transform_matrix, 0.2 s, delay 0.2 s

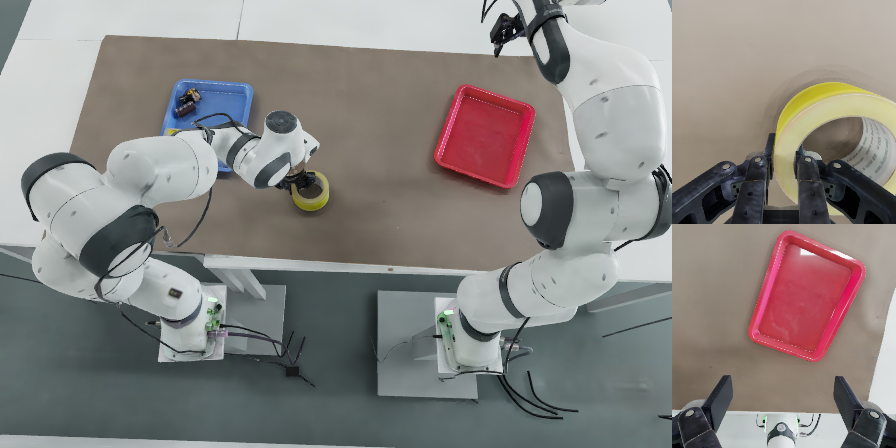R 547 -411 386, -3 -1 -100, 2 -100 1, 88. L 334 122 39, -1 0 -100, 9 -100 0, 19. Camera -183 -6 1142, 35 0 -94, 4 -100 2
right matrix: 0.999 0.023 -0.027 0.547 0.023 -1.000 -0.009 -0.411 -0.027 0.009 -1.000 0.386; gripper: 0.088
left matrix: 0.996 0.089 -0.014 0.334 0.089 -0.996 0.003 0.122 -0.013 -0.005 -1.000 0.039; gripper: 0.019

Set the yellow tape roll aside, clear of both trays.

left matrix: 0.996 0.091 0.000 0.333 0.091 -0.996 0.002 0.128 0.001 -0.002 -1.000 0.029; gripper: 0.005
